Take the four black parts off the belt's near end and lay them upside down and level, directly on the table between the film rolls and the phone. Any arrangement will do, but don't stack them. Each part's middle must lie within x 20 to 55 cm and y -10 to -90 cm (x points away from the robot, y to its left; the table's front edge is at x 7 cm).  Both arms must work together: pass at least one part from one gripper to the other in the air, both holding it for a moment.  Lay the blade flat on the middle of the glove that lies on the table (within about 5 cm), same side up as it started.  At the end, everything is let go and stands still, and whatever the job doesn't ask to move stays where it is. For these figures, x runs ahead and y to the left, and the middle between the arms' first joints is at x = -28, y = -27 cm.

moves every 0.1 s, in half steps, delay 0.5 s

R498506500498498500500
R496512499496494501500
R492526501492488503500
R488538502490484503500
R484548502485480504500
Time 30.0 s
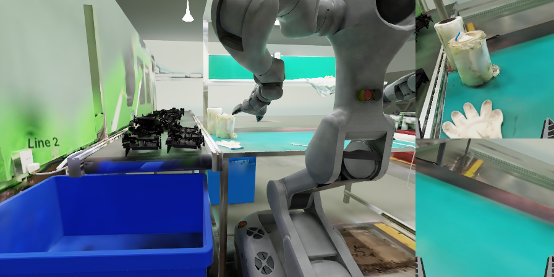C511 R669522522488538592591468525119e669481360 L544522506490540591596527499119e508456362

R480556501481476506500
R479558505481474506500
R479558505481472506500
R481558506481472506500
R483556508483474504500
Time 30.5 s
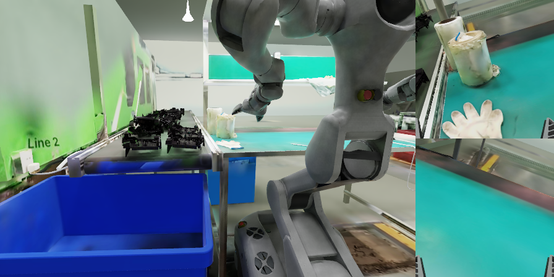C511 R668527522481543588589471534119e672485363 L544522506490540591596527499119e508456362

R491532509492484503500
R493526505492486503500
R488532502488484502500
R491532505490486503500
R493520505494490501500
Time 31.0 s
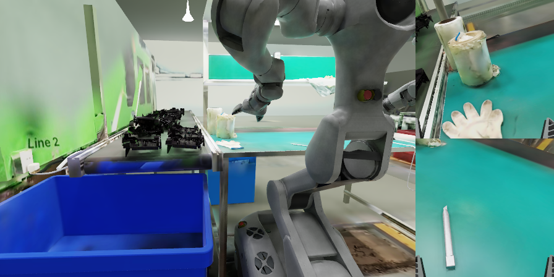C511 R662544521457557570578485560119e687502379 L544522506490540591596527499119e508456362

R494516503496492501500
R492516501494492503500
R490514501494492503500
R492512501496492501500
R492512499496494501500
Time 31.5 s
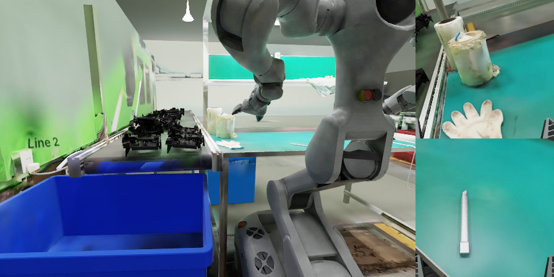C511 R660553521447562558570493571119e697507390 L544522506490540591596527499119e508456362

R492508501
R492506501498496502500
R492508499496494501500
R492508499498494502500
R494504499
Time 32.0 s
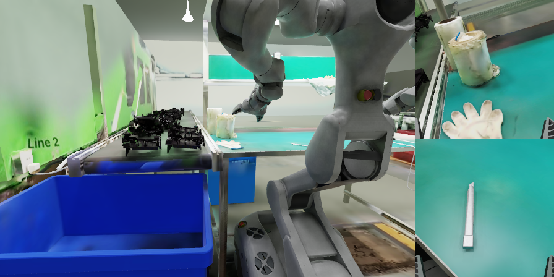C511 R659556521444564552566496575119e700509395 L544522506490540591596527499119e508456362

R494500499e512496503
R494498499e512496503
hold
R498504498
R498502498
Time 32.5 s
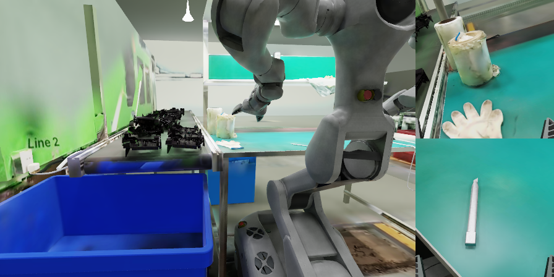C511 R659559521442565549563498577119e702509398 L544522506490540591596527499119e508456362

hold
hold
hold
hold
R494500503
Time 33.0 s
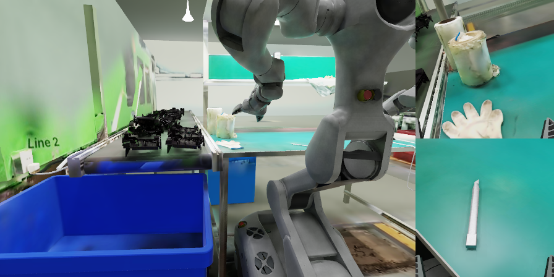C511 R658558522441564549563498578119e704509398 L544522506490540591596527499119e508456362

R489502507
R478500515
R469500524 Le518512484
R462498533500502500500 Le521516480
R455496541 L498496502
R452494544502504498500
R452494544
R457498541 Le518514484
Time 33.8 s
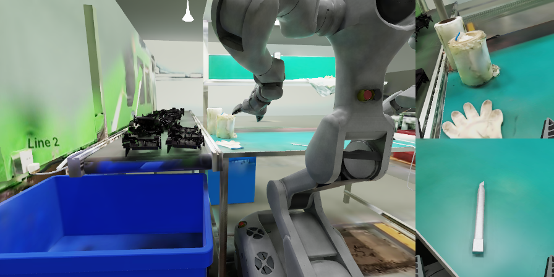C511 R655559522440564548562500578119e703510399 L544522506490540591596527499119e508456362

R461502539 Le522514483
R471510535
R480512532
R489514523
R496514518
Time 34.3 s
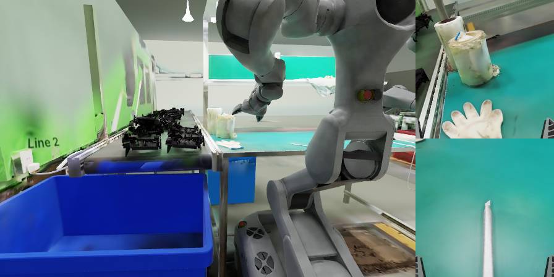C511 R641560529441564548563501577119e700514407 L544522506490540591596527499119e510458360

R500510514 Le518512486
R503506510 Le520512484
R503502508 L496500501
R503502506
R503502506502502498460
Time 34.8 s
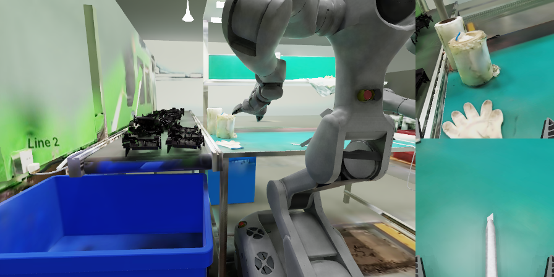C511 R633564535441564548564501577119e696517414 L544522506489540591596527500119e513459358

R505502507500502498460
R508500503500502498460
R510502503500502498460
R510500501500502498460
R512502503500502498460
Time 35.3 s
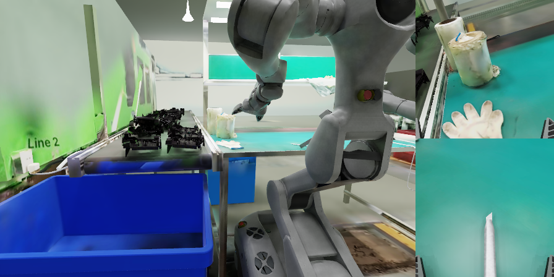C511 R632565536441564549564500577110e696517414 L544522506489540591596527500119e515461356

R510500503500502498472
R508500503500502498489
R508500503500502498489
R508500503500500498489
R506494503 L498500500500500500460
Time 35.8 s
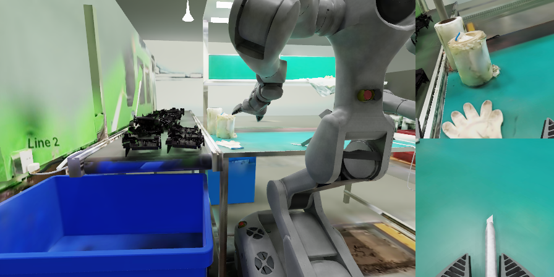C511 R632564535441564549564500577028e696517414 L544522506490540591596527499119e515461356

R506486503 L496500499500500500460
R498472504 L492502503498498498460e513510492
R487462506502498500490 L490504503498498498468e515514490
R467464506502494500490 L485500506500496498478
R451472506500490500490 L481500508499496496500
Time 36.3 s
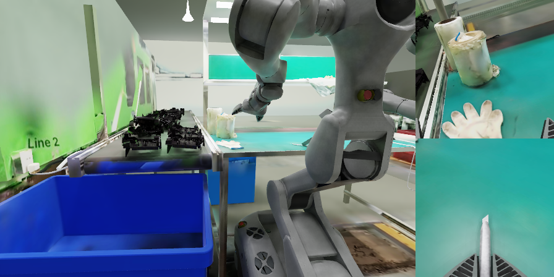C511 R633564535441564549564499577011e696517414 L544522506490540591596527499109e515461356

R440480509500490500490 L475504509497494496500
R434486512502488500490 L475504509497494496500
R434490514502488500490 L472502513499494494500
R435494516502490498490 L470504512499494494500
R434492516502490498490 L466506512497492494500
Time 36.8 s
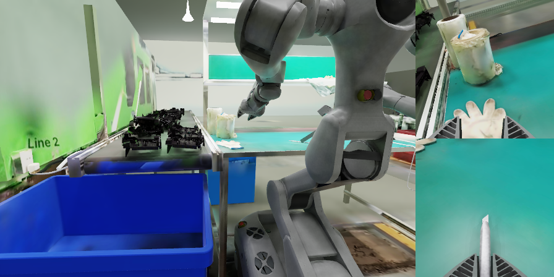C511 R628558535440565548562500578011e696518417 L542522507489541591597526501041e517464355

R434490516502490500490 L466506514497492494500
R433490518504492501490 L464504516497492496500
R434492516502494498490 L462506513497492494500
R432492514 L462504515497492494500
R431490518502498500490 L464506514497492494500
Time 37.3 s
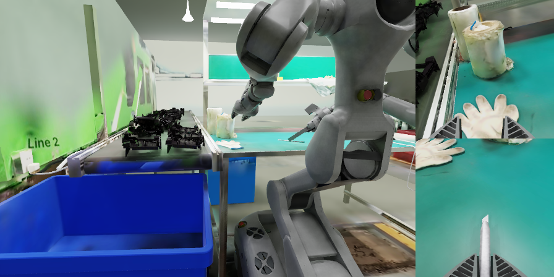C511 R610557535435565540553501585011e693520428 L534524510486544589598521505041e519468355

R430490515 L462504515497492496500e487518523
R432490516502498500490 L462506513497490496500e483516524
R430490513 L464506516497492496500
R430490513502498500490 L464504516497492494500
R428492511 L462504515497492494500
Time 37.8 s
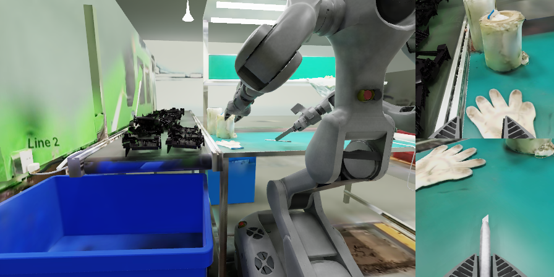C511 R592557536433565536547500588011e685521438 L526526513482548586598516511041e520475358

R430492513502498500490 L464504516497492496500
R428490513502496500490 L464504516497492496500
R428490513e439488519 L464502516497492494500
R428490513e436486514 L462502515497492494500e483508526
R419488504500496502490 L462502515497492496500e483504526
